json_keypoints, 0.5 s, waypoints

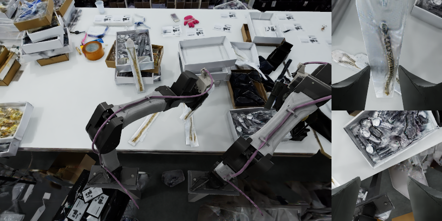R 219 -424 283, 47 -21 -86, -43 -90 -1, 69. L 324 -143 175, 47 -66 -59, -82 -57 -1, 42. Camera -153 -22 878, 51 3 -86, 5 -100 0
{"right": {"points": [162.5, -398.6, 385.5, 238.2, -383.9, 283.3, 200.1, -464.6, 282.5]}, "left": {"points": [267.9, -63.9, 245.9, 298.3, -161.1, 175.1, 349.4, -125.8, 175.9]}}

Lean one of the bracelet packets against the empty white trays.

{"right": {"points": [162.6, -398.6, 385.4, 238.4, -383.8, 283.2, 200.2, -464.9, 282.4]}, "left": {"points": [254.7, -89.6, 237.9, 336.8, -164.2, 186.0, 360.9, -122.1, 186.4]}}
